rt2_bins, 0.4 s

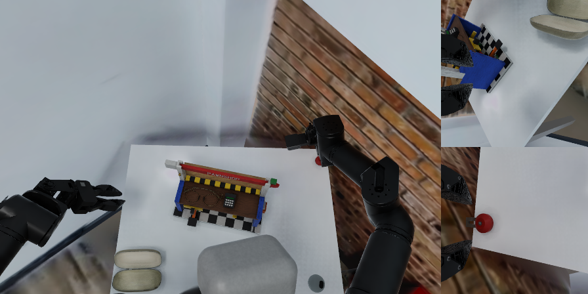R 576 -365 71, 4 -26 -96, 99 11 1, 55. L 350 350 225, 21 -56 -80, 84 52 -15, 24. Camera 75 47 1248, 41 -1 -91, 1 -100 2

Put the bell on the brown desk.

0 131 126 120 128 129 120 101 128 128 128 128 128 128 185
